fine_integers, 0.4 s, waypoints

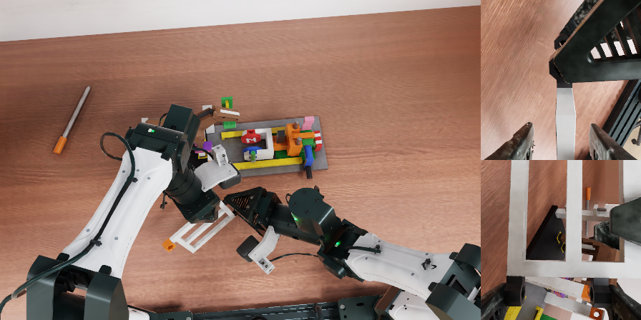R 225 43 119, 40 82 -42, 23 35 91, 64. L 218 100 145, -24 -34 -91, -80 -46 39, 34. Camera 49 61 910, 33 -4 -94, -8 -100 1
22514,4264,11908,6236,24020,15590,6409,21773,10033,14550,23738,-13079,-664,3423

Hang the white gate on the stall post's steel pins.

22522,4271,11931,6236,24020,15590,5038,21097,10115,13837,23895,-12740,-740,2172
